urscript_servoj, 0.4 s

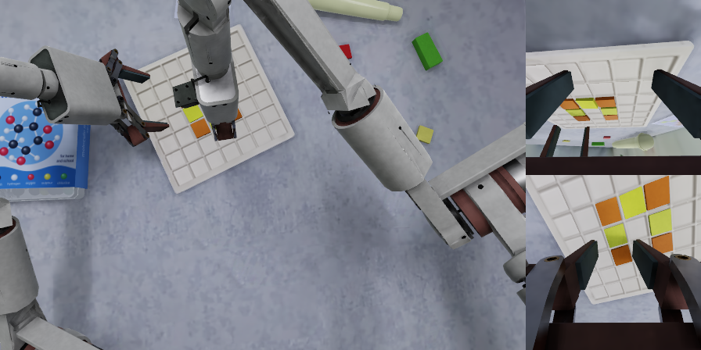R joints 150 -104 -129 -65 30 118 -49, 442 11 42, 0 0 -100, 99 13 0, 40. L joints -98 -114 106 -112 -2 109 -127, 476 121 6, 15 -45 -88, 95 33 0, 78. Camera 286 -12 587, 11 -7 -99, -5 -100 6
servoj([2.6114, -1.8195, -2.2528, -1.1334, 0.5318, 2.0588, -0.8551]) # right
rq_move(125) # right
servoj([-1.7047, -1.9857, 1.8453, -1.9566, -0.0402, 1.9100, -2.2179]) # left
rq_move(0) # left

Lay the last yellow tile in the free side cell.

servoj([2.5164, -1.7700, -2.0703, -1.2782, 0.3940, 2.1261, -0.9700]) # right
rq_move(123) # right
servoj([-1.7019, -1.9849, 1.8495, -1.9552, -0.0334, 1.9111, -2.2206]) # left
